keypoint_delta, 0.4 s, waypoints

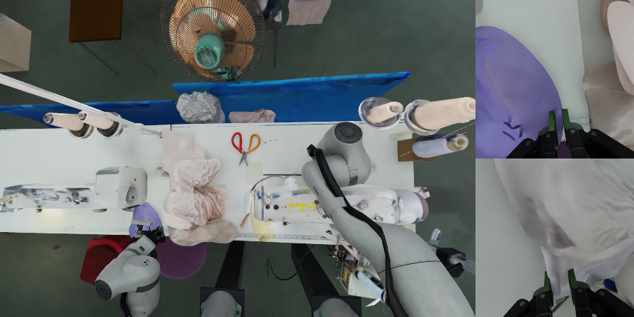R 262 873 26, 5 98 -20, 69 -18 -70, 24. L -460 887 -290, 1 98 22, 100 -1 1, 12. Camera 902, -10 99 5, 100 10 0

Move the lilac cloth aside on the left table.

R502506500514496481482504515 L499500501488501499512501500
